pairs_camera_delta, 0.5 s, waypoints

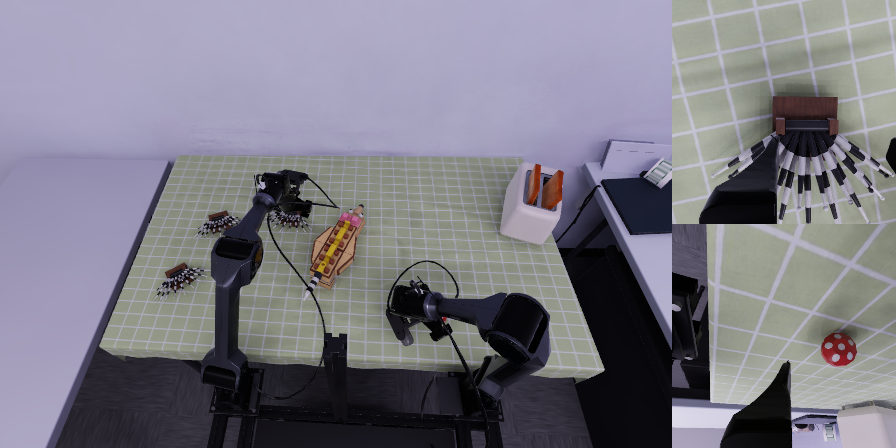R 270 243 996, 54 31 78, -35 -77 54, 90. L -136 -42 1196, 11 30 95, 96 21 -18, 85. Camera 1016, -2 -57 -82

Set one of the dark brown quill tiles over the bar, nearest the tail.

R: position x=+0 y=+0 z=+0 grip=+1 | L: position x=-9 y=-14 z=+10 rotation rx=+1.7 ry=+0.5 rz=-0.2 grip=+1
